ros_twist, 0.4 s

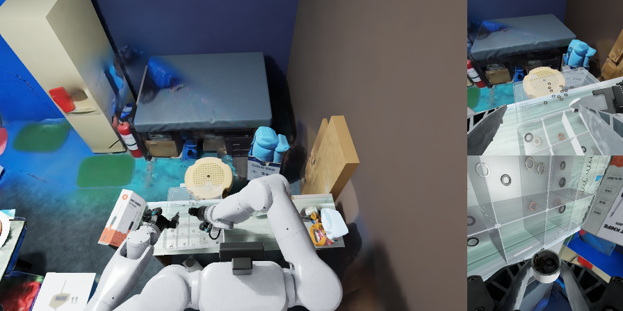R 394 216 84, 39 66 -64, -11 73 68, 30. L 358 303 174, 79 -20 -58, -25 -97 -1, 83. Camera -133 9 1284, 57 1 -82, -2 -100 -2

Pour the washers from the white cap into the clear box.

right_twist: {linear: {x: -0.007, y: 0.004, z: -0.002}, angular: {x: -0.19, y: -0.55, z: 0.45}}
right_gripper: {position: 0.019}
left_twist: {linear: {x: 0.000, y: 0.000, z: 0.000}, angular: {x: 0.00, y: 0.00, z: 0.00}}
left_gripper: {position: 0.083}
